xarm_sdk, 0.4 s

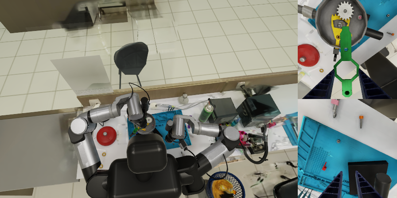R 249 -199 171, 0 0 -100, -50 87 0, 25. L 308 10 338, 5 -4 -100, -63 -78 0, 45. Camera -83 -35 1323, 50 -3 -86, -11 -99 -2
right.set_servo_cartesian([249.1, -199.2, 171.0, 179.9, -0.1, -150.0])
right.set_gripper_position(209)
left.set_servo_cartesian([308.5, 10.0, 338.0, -179.8, -3.7, -39.0])
left.set_gripper_position(372)

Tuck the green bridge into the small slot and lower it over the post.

right.set_servo_cartesian([249.2, -199.2, 170.8, 179.9, -0.1, -150.0])
right.set_gripper_position(216)
left.set_servo_cartesian([340.2, -23.1, 325.0, -180.3, -3.3, -49.2])
left.set_gripper_position(0)
